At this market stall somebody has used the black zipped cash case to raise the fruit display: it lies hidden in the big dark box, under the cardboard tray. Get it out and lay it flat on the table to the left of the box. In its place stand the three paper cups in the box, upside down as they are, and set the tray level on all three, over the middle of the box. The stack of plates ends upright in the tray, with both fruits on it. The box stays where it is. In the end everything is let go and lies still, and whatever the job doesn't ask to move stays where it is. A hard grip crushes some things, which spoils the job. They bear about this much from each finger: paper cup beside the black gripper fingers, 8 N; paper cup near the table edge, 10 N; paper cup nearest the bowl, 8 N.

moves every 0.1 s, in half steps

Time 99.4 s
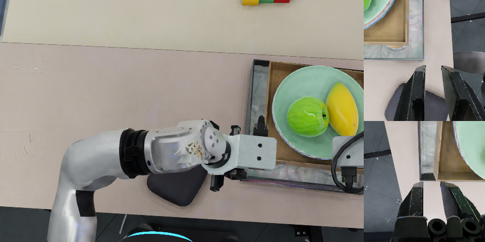C573 R584690281502600494509506599018e570647240 L532688283553584489487496401017e468653278

hold
hold
hold
hold
hold
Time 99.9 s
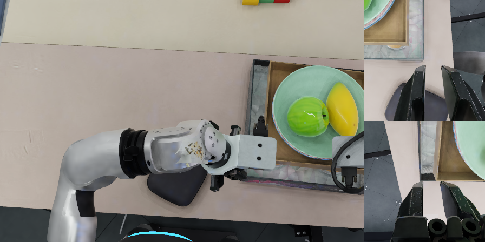C573 R584690281501600494509506599018e570647240 L532688283553584490487496401017e468653278

hold
hold
hold
hold
hold
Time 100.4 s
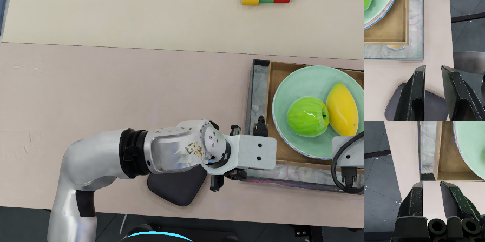C573 R584690281501600494509505599018e570647240 L532688283553584490487496401017e468653278

hold
hold
hold
hold
hold
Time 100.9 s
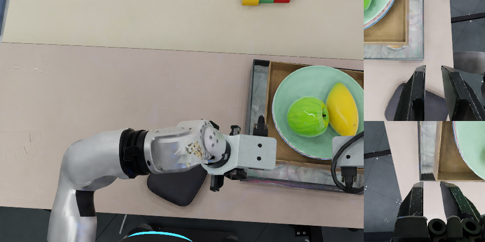C573 R584690281501600494509505599018e570647240 L532688283553584490487496401017e468653278

done
